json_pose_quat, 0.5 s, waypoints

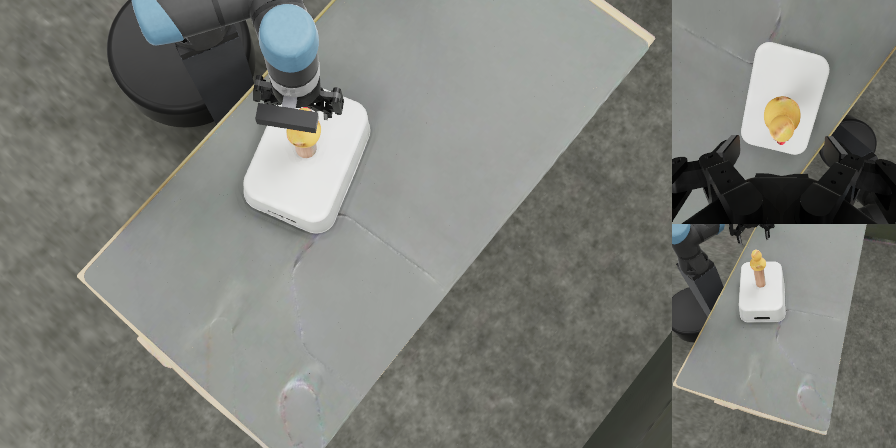R 393 93 329, 0 0 -100, -56 -83 0, 85. Camera 779 -16 1461, -16 7 -99, 41 91 0
{"arm": {"position": [0.393, 0.093, 0.329], "rotation": [0.002, -0.957, 0.291, -0.002], "gripper": 0.085}}

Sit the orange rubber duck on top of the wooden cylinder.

{"done": true}
